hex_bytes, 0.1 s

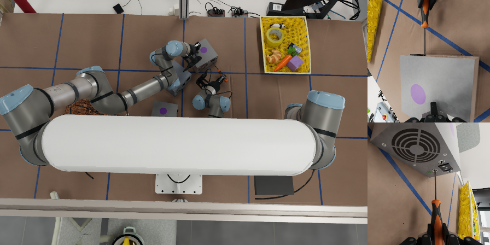R 255 1585 691, 53 49 69, 43 -86 28, 23. L 92 1527 835, 43 82 39, -69 57 -44, 0. Camera 1627, 1 97 25, 100 -1 0

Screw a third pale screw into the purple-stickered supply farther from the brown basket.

8018057FD8B7801839FFF800800800800800800FFF
